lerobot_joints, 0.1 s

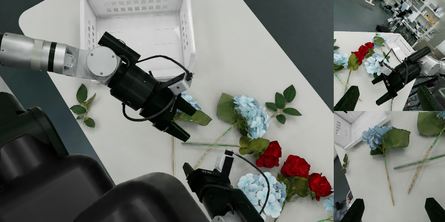R joints -31 -31 42 -101 -53 48 -86, 278 28 142, 14 69 -71, 65 -61 -46, 86. L joints -2 71 -14 -125 130 26 133, 292 136 333, 38 -86 -33, -61 -51 60, 86. Camera 143 4 1174, 15 21 -97, 81 -58 0
{"right_j1.pos": -31.0, "right_j2.pos": -31.4, "right_j3.pos": 42.0, "right_j4.pos": -101.0, "right_j5.pos": -52.9, "right_j6.pos": 48.0, "right_j7.pos": -86.0, "right_grip.pos": 100, "left_j1.pos": -1.8, "left_j2.pos": 70.9, "left_j3.pos": -13.7, "left_j4.pos": -125.2, "left_j5.pos": 129.9, "left_j6.pos": 25.6, "left_j7.pos": 133.3, "left_grip.pos": 100}

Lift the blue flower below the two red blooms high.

{"right_j1.pos": -34.5, "right_j2.pos": -26.4, "right_j3.pos": 49.7, "right_j4.pos": -95.7, "right_j5.pos": -40.5, "right_j6.pos": 46.6, "right_j7.pos": -79.3, "right_grip.pos": 100, "left_j1.pos": -1.8, "left_j2.pos": 70.9, "left_j3.pos": -13.7, "left_j4.pos": -125.2, "left_j5.pos": 129.9, "left_j6.pos": 25.6, "left_j7.pos": 133.3, "left_grip.pos": 100}
